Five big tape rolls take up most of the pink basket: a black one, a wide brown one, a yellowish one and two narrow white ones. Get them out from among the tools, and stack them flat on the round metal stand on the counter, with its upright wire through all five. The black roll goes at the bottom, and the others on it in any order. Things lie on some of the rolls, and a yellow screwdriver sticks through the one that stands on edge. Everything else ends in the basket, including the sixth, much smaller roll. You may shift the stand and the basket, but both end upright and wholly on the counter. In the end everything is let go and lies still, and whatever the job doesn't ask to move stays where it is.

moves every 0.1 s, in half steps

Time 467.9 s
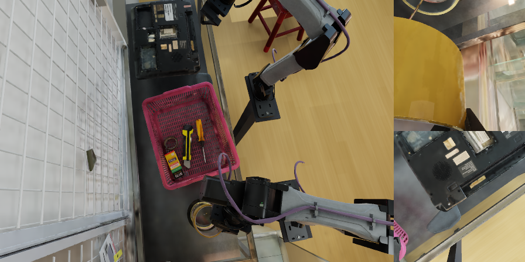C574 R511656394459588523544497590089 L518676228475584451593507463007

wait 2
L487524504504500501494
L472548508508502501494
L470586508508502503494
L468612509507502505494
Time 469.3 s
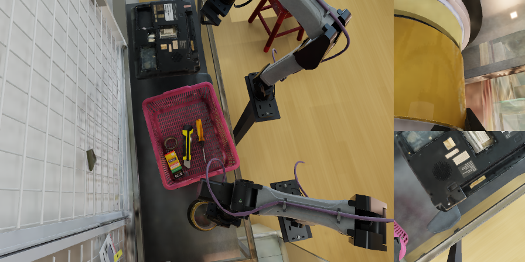C574 R511656394459588523544497590089 L516702229476585453592505462007

L492512501
L494512501
L494512501
L496512499
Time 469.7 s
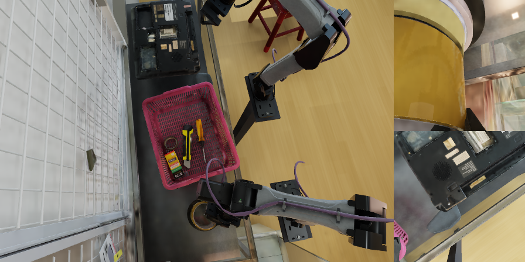C574 R511656394459588523544497590089 L516703229476585453592506462007

L496510499502498498521
L498508500500498498521
L498504502500500498517
hold
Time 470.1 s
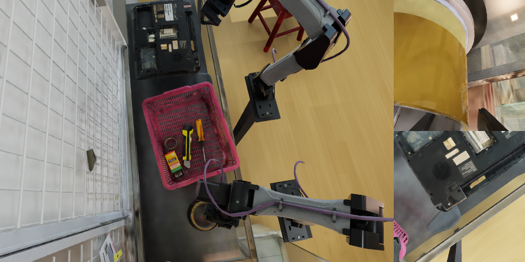C574 R511656394459588523544497590089 L515704229477585453593505463026

hold
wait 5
L502472500
L502444500
L505426505
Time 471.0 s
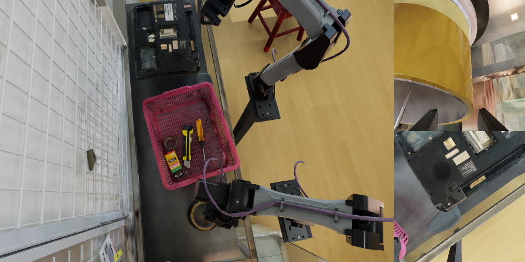C574 R511656394459588523544497590089 L514700229476585454593506463026

L515424506502502498500
L546430528507512491500
L571434548512520486500
L582444559513526482500
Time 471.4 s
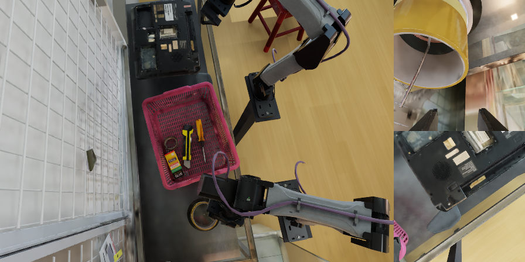C574 R511656394459588523544497590089 L518689234475587458590505457026

L582456557513524480500
L568472541511518481500
L556480529508512485500
L538486516506506491500
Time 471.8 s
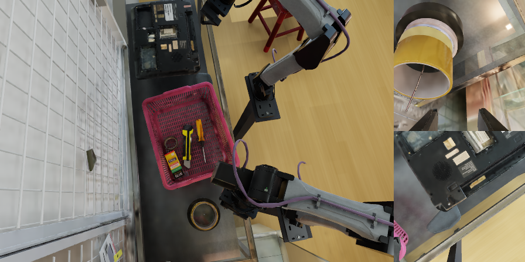C574 R511656394459588523544497590089 L526685241479591465585500448026

L525488508505502497500
L515490504
L510492504
L508492503
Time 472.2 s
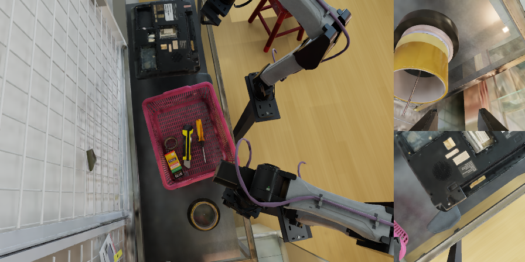C574 R511656394459588523544497590089 L528685242480592466585499447026

L508490503
L506492501
L504494501
hold
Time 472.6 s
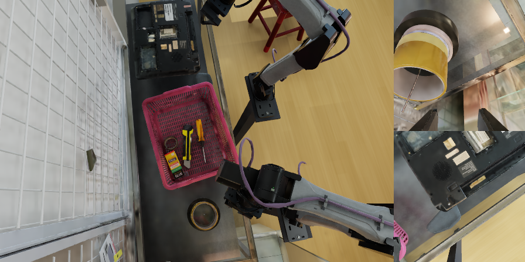C574 R511656394459588523544497590089 L529684242479592467585500448026

hold
hold
hold
hold
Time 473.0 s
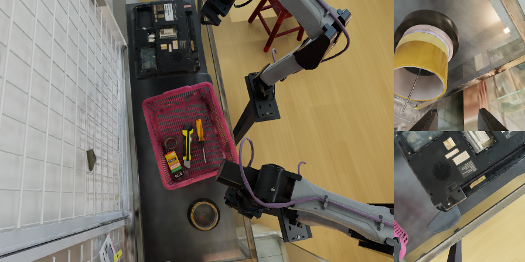C574 R511656394459588523544497590089 L529684242479592467585500448026

hold
hold
hold
hold
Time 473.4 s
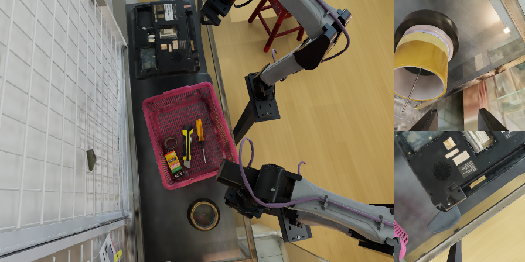C574 R511656394459588523544497590089 L529684242479592467585500448026

hold
hold
hold
hold
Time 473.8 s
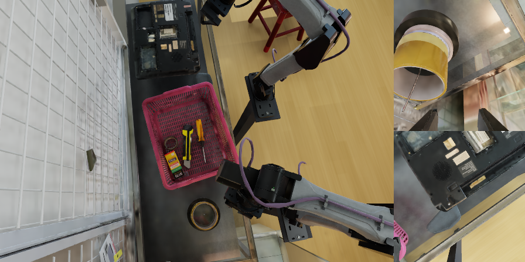C574 R511656394459588523544497590089 L529684242479592467585500448026

done
